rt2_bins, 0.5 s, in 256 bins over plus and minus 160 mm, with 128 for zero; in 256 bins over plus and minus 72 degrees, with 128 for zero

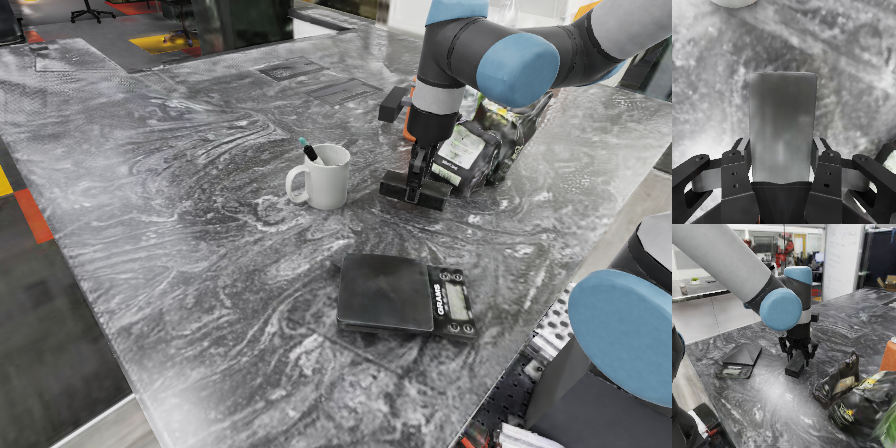R 405 -89 49, 0 0 -100, 26 -97 0, 46. Camera 210 454 427, 42 -63 -65, -80 -59 5

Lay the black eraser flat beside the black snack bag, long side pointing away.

0 125 114 110 128 128 112 238
